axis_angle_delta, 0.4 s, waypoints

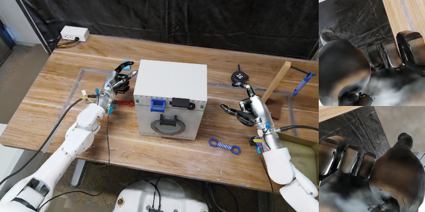R 525 -194 233, 44 89 -10, -88 40 -27, 76, tips -5 -115 247, -6 -206 248, 13 -140 144, 30 -147 140, 45 -146 123. L 661 179 168, 46 -87 18, 81 33 -48, 95, tips -53 107 240, -57 217 239, -17 145 148, 0 152 138, 18 158 127. Camera 38 -11 887, 54 7 -84, 14 -99 0

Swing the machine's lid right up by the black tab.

right position: -8.2 3.4 5.0; rotation: -0.77 -0.63 0.09 26.5; gripper: 5.9; thumb: 0.3 -0.6 0.0; index: 0.3 0.8 0.0
